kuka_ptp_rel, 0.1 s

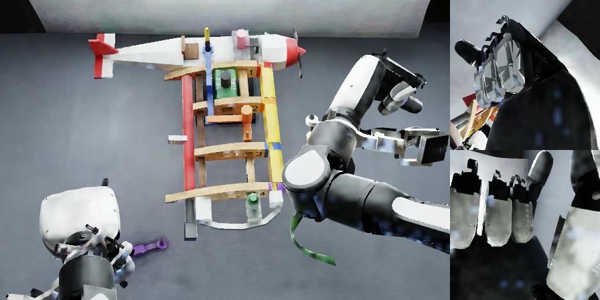R joints -32 -99 92 -91 -78 -20, 527 -227 111, 7 -66 -74, -99 7 -15, 22, tips 38 96 69, 40 50 74, 25 72 4, 40 72 -9, 54 69 -26. L joints 46 -61 35 90 77 -59, 349 211 54, 18 -47 -86, 93 36 0, 22, tips 31 -93 68, 31 -47 68, 17 -69 6, 31 -69 -8, 46 -70 -20. Camera 169 52 745, 44 0 -90, 0 -100 0

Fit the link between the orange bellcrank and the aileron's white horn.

R: GRIP(28.0)
L: PTP_REL {A1 1.00, A2 -1.71, A3 1.36, A4 0.44, A5 0.45, A6 -0.85}
L: GRIP(28.3)
